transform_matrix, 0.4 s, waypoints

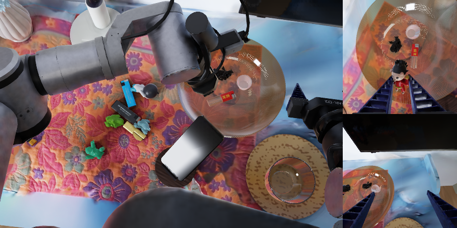R 434 -219 227, 80 12 -59, 14 -99 -2, 103. L 447 16 104, 24 -28 -93, -76 -65 0, 30. Camera 141 16 878, 25 7 -97, 26 -97 0
right matrix: 0.590 0.137 0.796 0.434 0.066 -0.990 0.122 -0.219 0.805 -0.019 -0.593 0.227; gripper: 0.103
left matrix: 0.605 -0.760 0.239 0.447 -0.707 -0.650 -0.279 0.016 0.367 0.000 -0.930 0.104; gripper: 0.030

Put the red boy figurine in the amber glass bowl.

left matrix: 0.532 -0.820 0.212 0.461 -0.759 -0.572 -0.310 0.001 0.376 0.004 -0.927 0.052; gripper: 0.000
